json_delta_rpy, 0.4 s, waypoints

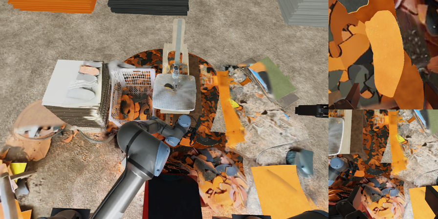R 369 -445 416, 46 1 -89, -2 -100 -2, 88. L 550 -121 -391, 0 0 -100, -94 34 0, 88. Camera 113 -15 897, 46 1 -89, 3 -100 0

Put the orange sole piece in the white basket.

{"left": {"position": {"x": -1.1, "y": -5.1, "z": -61.9}, "rotation": {"roll": -0.1, "pitch": 0.1, "yaw": -0.1}}}
